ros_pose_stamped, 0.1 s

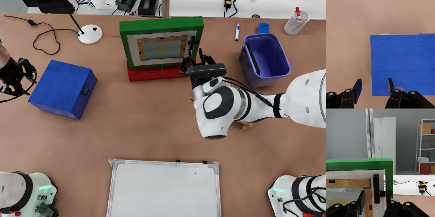R 502 -118 285, 99 12 -7, 12 -99 -1, 40. L 358 507 244, 0 0 -100, 97 -25 0, 50. Camera 0 2 927, 38 0 -93, 1 -100 1
right_pose: {position: {x: 0.5016, y: -0.1178, z: 0.2853}, orientation: {x: -0.729, y: -0.042, z: -0.682, w: 0.043}}
right_gripper: {position: 0.0397}
left_pose: {position: {x: 0.3580, y: 0.5069, z: 0.2438}, orientation: {x: 0.790, y: 0.614, z: 0.001, w: 0.001}}
left_gripper: {position: 0.0500}

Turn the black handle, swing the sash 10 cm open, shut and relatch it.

right_pose: {position: {x: 0.5024, y: -0.1172, z: 0.2857}, orientation: {x: -0.729, y: -0.042, z: -0.682, w: 0.044}}
right_gripper: {position: 0.0404}
left_gripper: {position: 0.0497}
